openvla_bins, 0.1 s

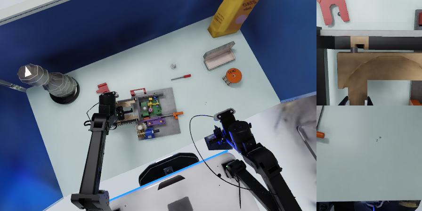R 253 83 769, -17 -31 94, 93 -36 5, 35. L -197 35 883, -2 -9 100, 98 -18 1, 17. Camera 968, 0 -15 -99

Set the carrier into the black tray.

128 128 128 128 128 128 103 128 128 128 128 128 128 0
